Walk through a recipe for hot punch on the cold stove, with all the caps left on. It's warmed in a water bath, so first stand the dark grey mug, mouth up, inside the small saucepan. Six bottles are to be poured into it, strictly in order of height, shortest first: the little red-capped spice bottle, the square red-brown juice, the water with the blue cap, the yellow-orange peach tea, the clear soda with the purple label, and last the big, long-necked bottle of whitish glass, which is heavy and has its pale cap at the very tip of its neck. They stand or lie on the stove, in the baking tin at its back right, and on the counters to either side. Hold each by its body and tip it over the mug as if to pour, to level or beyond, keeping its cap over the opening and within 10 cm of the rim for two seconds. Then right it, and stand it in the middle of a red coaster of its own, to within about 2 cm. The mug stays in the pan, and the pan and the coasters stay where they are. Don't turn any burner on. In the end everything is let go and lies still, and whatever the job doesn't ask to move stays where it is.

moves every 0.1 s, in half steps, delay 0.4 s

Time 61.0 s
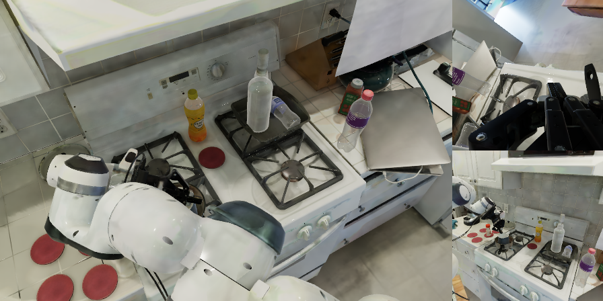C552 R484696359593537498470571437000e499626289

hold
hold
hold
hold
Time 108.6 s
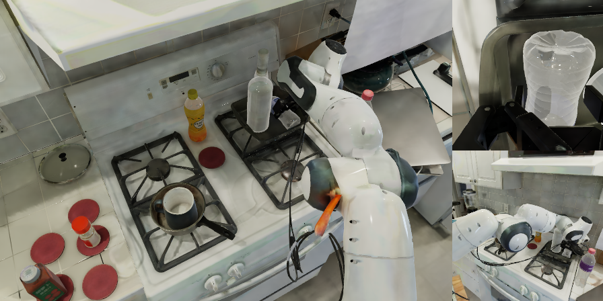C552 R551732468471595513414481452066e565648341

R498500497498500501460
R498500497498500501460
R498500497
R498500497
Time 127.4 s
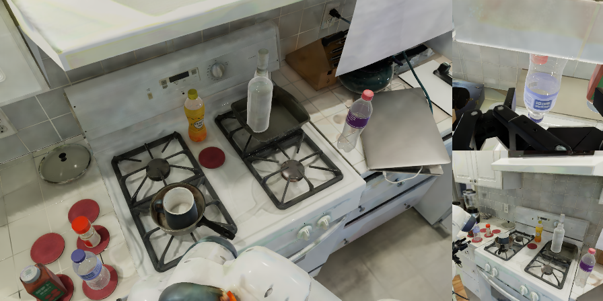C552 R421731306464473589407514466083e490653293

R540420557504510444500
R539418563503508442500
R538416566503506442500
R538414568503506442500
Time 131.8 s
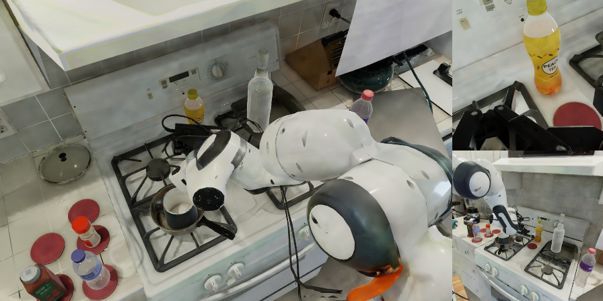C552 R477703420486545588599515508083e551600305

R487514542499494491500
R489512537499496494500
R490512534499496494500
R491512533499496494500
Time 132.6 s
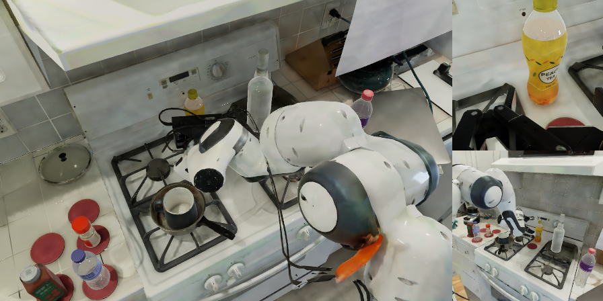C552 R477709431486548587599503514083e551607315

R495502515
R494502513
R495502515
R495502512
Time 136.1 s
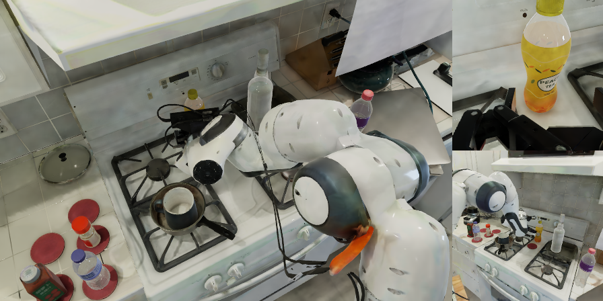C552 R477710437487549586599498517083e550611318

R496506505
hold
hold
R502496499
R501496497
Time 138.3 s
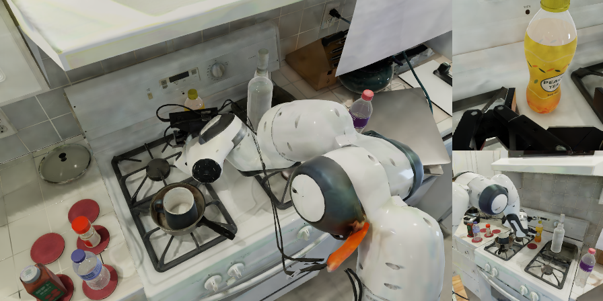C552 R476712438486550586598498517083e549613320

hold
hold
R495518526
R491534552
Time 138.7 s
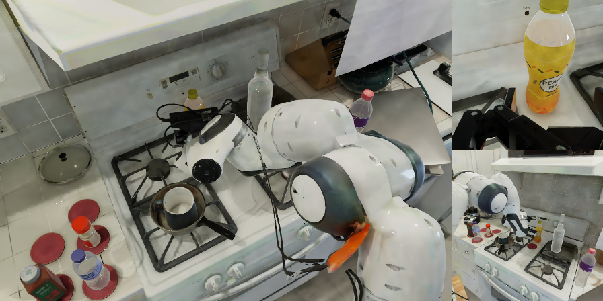C552 R476712438486549586598498517083e549613320

R487534554
R480548572
R473558585
R473552576
R472550572
R473546564
R474540559
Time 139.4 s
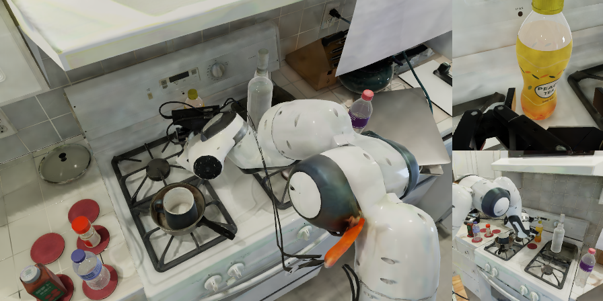C552 R477714443488549586599498516083e549616323

R476536554
R481534546
R482532541
R486526531
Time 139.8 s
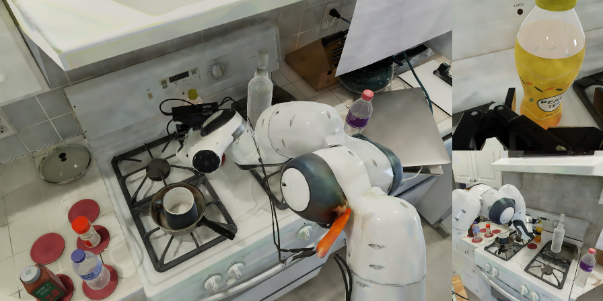C552 R475719451487549586599498516083e548624328

R488522523
R489520518
R490518515
R492518514
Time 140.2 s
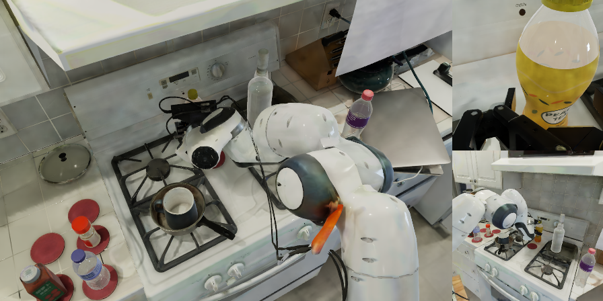C552 R474721456487549586599498516083e547629331

R492518514
R493518511499500498460
R493514508500500500460
R496508505500500500460
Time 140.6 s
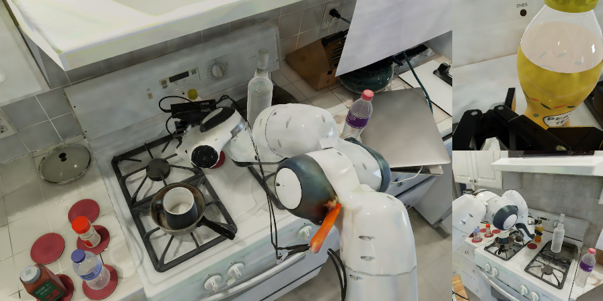C552 R474722456486549586599498517083e547630332

R499500503500500500460
R502496499500500500460
R503498498500500500460
R503498498500500500460
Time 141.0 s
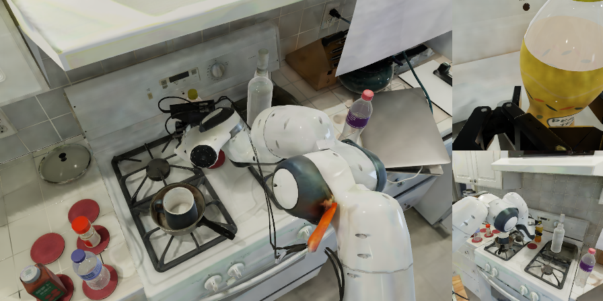C552 R473724458486549586599498517067e546632333

R503498498500500500460
R502498496
R503498498
R503498498
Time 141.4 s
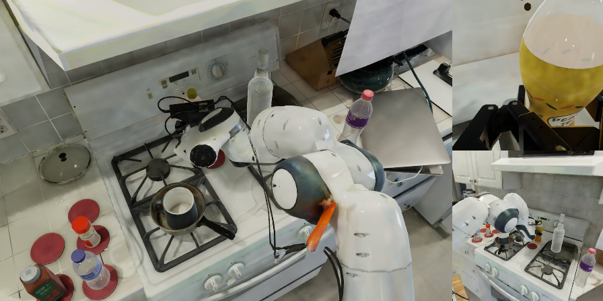C552 R472724458486549586599498517062e546633333

R502498496
R502480496
R502462496
R504422495501498497490
R505386493503496494490
R508378479505494485490
R515386461508490479490
R522420434510486469490
R528450412512482461490
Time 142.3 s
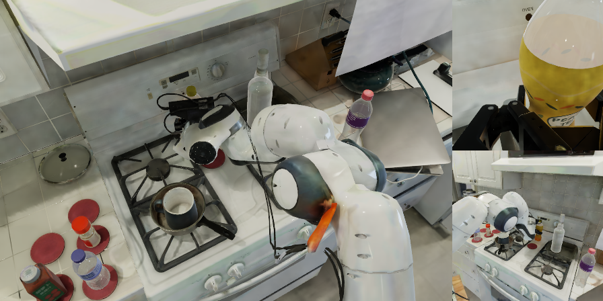C552 R472720459486549586598498518062e546631332

R532476396513478455490
R535484389516476451490
R537484386517476453490
R540478386519476454490
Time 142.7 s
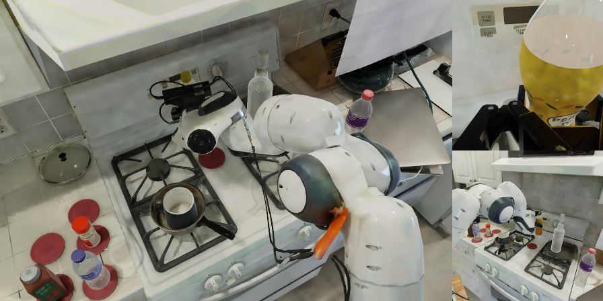C552 R471704456485547587597488523062e547622327

R538470387520476456490
R538464387520478456490
R538460387521480457490
R537458388521482457490
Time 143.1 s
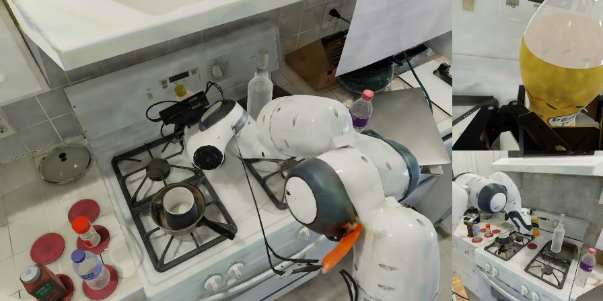C552 R474704441482546587587466536062e548611317

R535458389523484456490
R536458391525484455490
R536456391527486454490
R536456391528488453490
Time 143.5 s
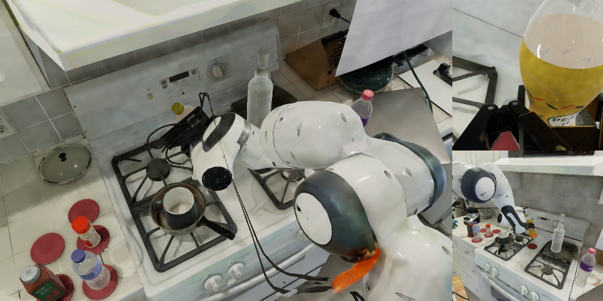C552 R478702428481545587575450543062e549603308

R535456394532490451490
R535458394533492449490
R533460402532494447490
R529464411533494449490
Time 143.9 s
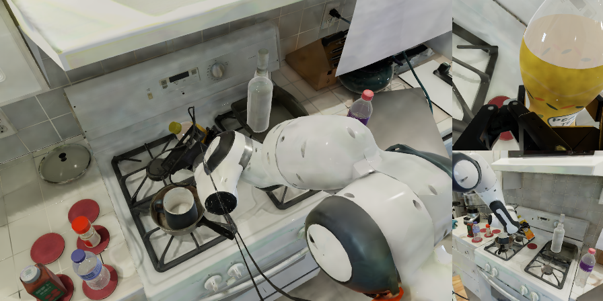C552 R482700414483542589560433544062e549595296

R522466434526496462490
R519470445526498462490
R515472454526498462490
R509474460524498465490
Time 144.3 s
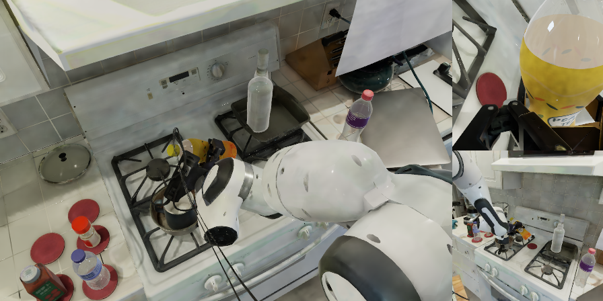C552 R486697400488535593539416537062e550591284

R506478462523498464490
R504478467524498465490
R501478469524498465490
R498480476519498473490
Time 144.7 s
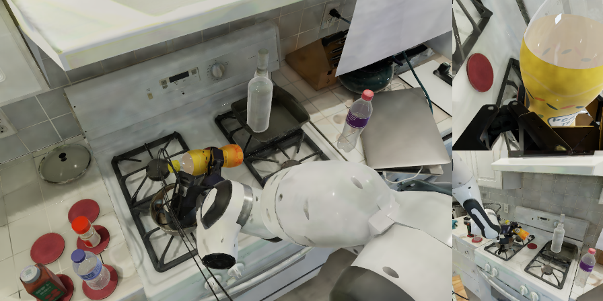C552 R489696392493527596520406528062e550589278

R497484479521500469490
R495486480524500463490
R494490482524500463490
R488498484521500465490
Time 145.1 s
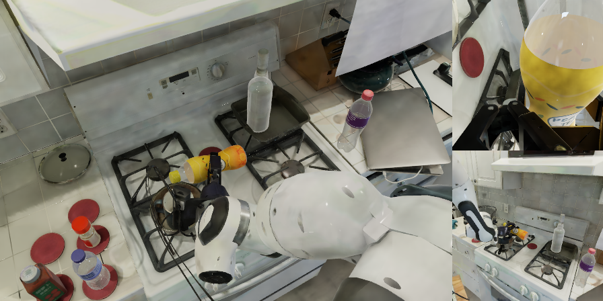C552 R491695389496521598506402521062e549589277

R487498489518500471490
R486498492516500477490
R485494495513500483490
R485492495510500489490
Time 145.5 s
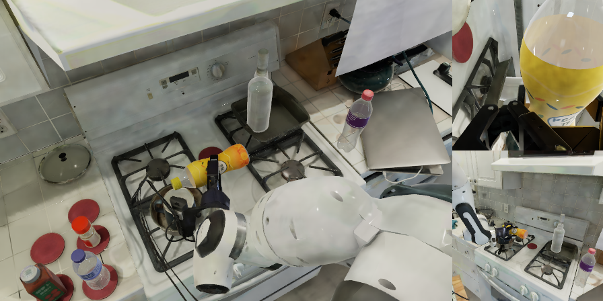C552 R492694387499513599492401513062e548590278

R483490494508498493490
R481488495507498496490
R481486495507498496490
R484490496505498497490
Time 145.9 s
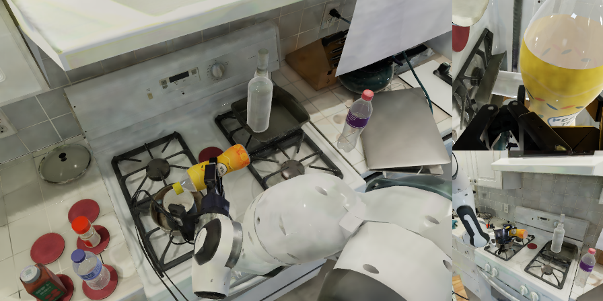C552 R493696387501508600482402508062e546591281

R489494497
R494498501
hold
hold
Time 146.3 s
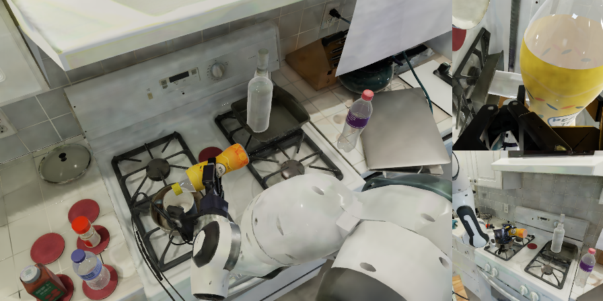C552 R491694386501505600480402505062e545591282

hold
hold
hold
hold
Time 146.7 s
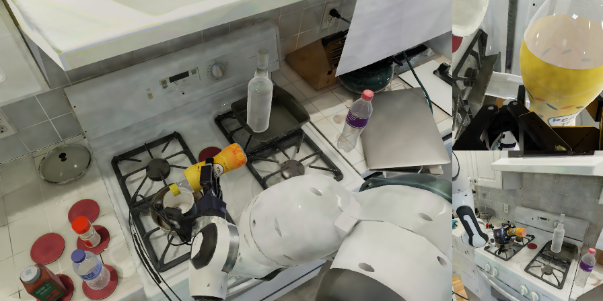C552 R491694386500505600479402505062e545591282

hold
hold
hold
hold
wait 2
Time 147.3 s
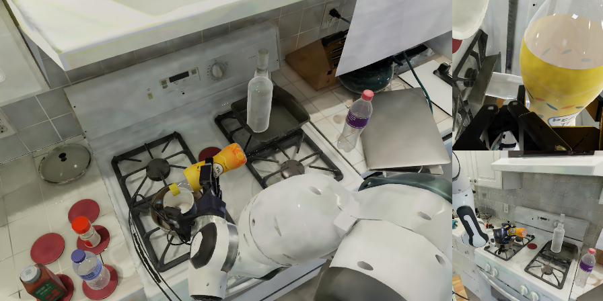C552 R490694386500505600479402505062e545591282

hold
hold
hold
hold
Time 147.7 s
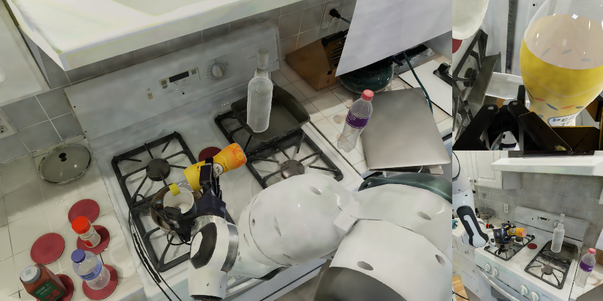C552 R490694386500505600479402505062e545591282

hold
hold
hold
hold
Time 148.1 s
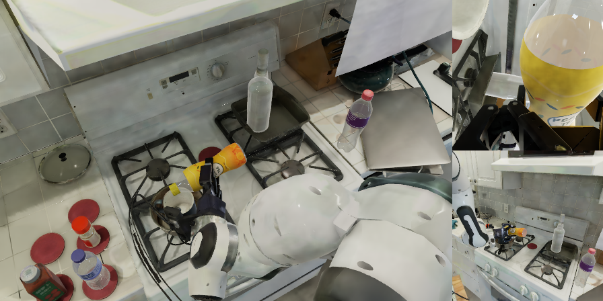C552 R490694386500505600479402505062e545591282

hold
hold
R500498500497498506490
R500496500493496516490
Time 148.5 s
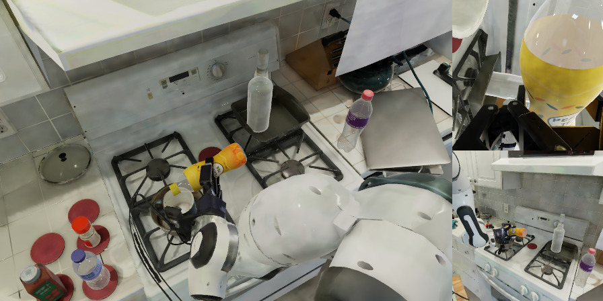C552 R491694386501505600479402505062e545591282

R499494503487494529490
R499486503482492541490
R500480507479492547490
R498476508479490552490
R498478513478490554490
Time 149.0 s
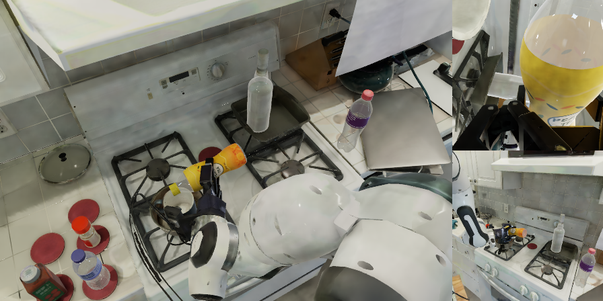C552 R490695386500507600481402507062e545591281

R498484517479492556490
R497492523477496555490
R496498528475498556490
R492504535475498556490
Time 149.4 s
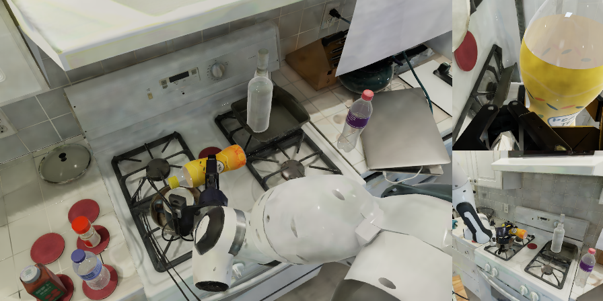C552 R490694388496518598502402518062e548589277

R492508542475500556490
R492516549475504556490
R488526555475506556490
R484536565475508556490
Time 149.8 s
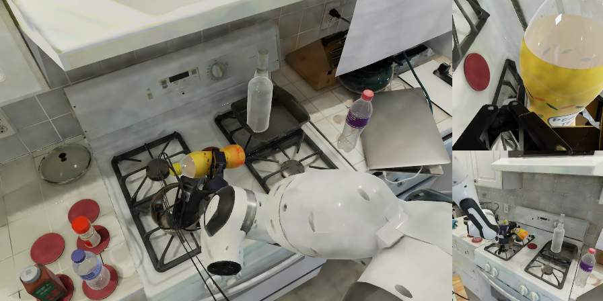C552 R490694392489527596527408529062e551589275

R484544572475510556490
R483548577474512555490
R483550582474514555490
R481550583477518555490
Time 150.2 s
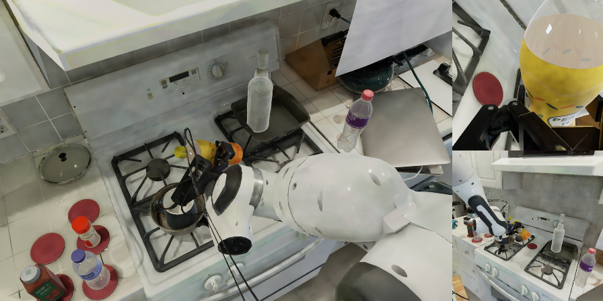C552 R490694398484533593550422537062e552589279

R480550586479520556490
R481550583481522555490
R480550581481522555490
R480546577482522557490
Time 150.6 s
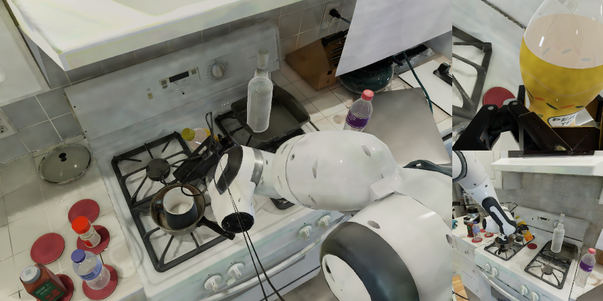C552 R490698409482538591571441539062e551592289

R482542573483520558490
R482546564483514558490
R482548552484510556490
R483542538486506543490
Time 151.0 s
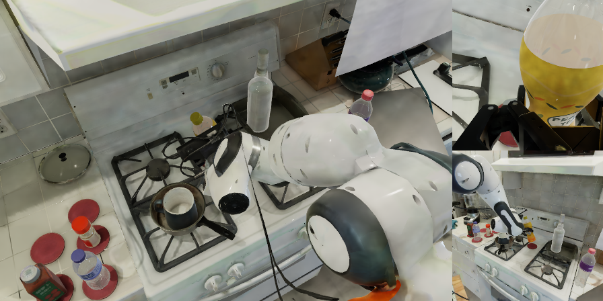C552 R489703421483541590587463533062e550597300

R484542523490502531490
R481538511492500521490
R481534504494498517490
R484530500496498514490
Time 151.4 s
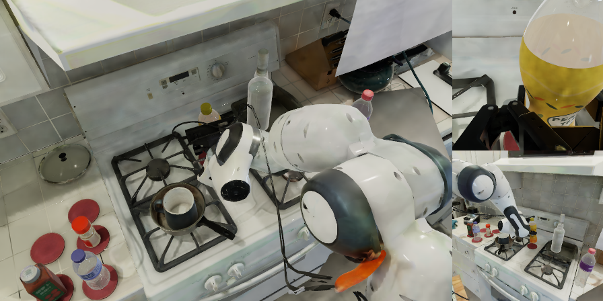C552 R488708430481542589596488526062e551603309

R486524499497498511490
R488522500499500510490
R490522499499500510490
R490522499501498509490e514516520
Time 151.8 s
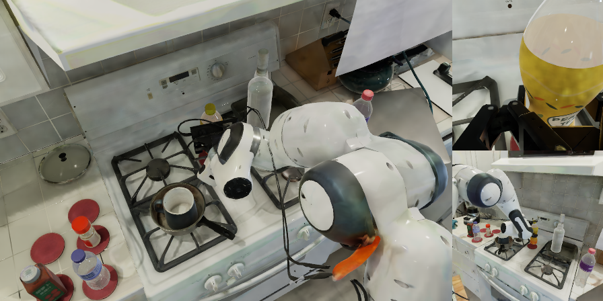C552 R488713432479543588597497525062e552607314

R490518499500498507490e516514519
R491514501500500507490
R494508501501500506490
R491504501
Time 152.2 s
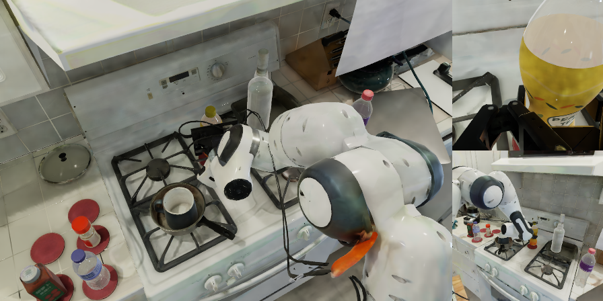C552 R487716432478544587597498525062e552608316

R490502499
R490502499
R493504500
R497504499
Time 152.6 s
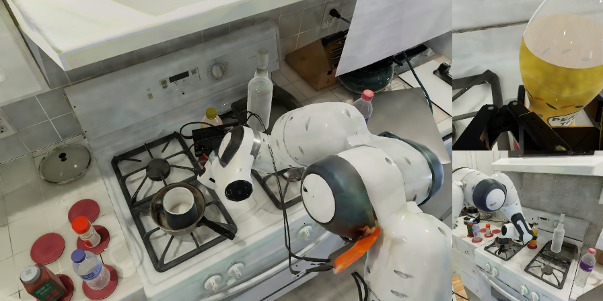C552 R488718432478544587597500524062e553609317

hold
hold
hold
hold
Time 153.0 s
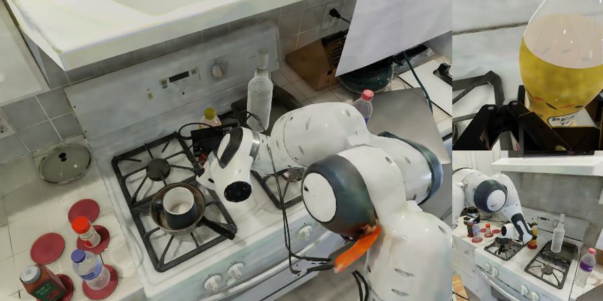C552 R486718432477543587597500525062e553609318

hold
R502506499495500499490
R502514499491500496490
R502520499488500495490
